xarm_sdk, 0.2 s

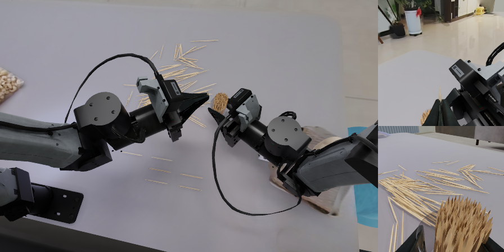R 294 16 39, 56 82 -14, 82 -57 0, 38. L 257 46 144, 59 -81 -7, -81 -59 -3, 2. Camera 47 -9 550, 34 16 -93, 19 -98 -10
right.set_servo_cartesian([294.4, 15.6, 38.7, -179.7, -82.0, 55.1])
right.set_gripper_position(333)
left.set_servo_cartesian([257.4, 45.6, 143.8, -156.1, -85.4, -77.8])
left.set_gripper_position(15)

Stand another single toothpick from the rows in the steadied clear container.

right.set_servo_cartesian([294.3, 13.6, 36.0, -179.8, -80.9, 55.1])
right.set_gripper_position(269)
left.set_servo_cartesian([276.5, 30.0, 138.6, -162.7, -89.6, -70.6])
left.set_gripper_position(12)
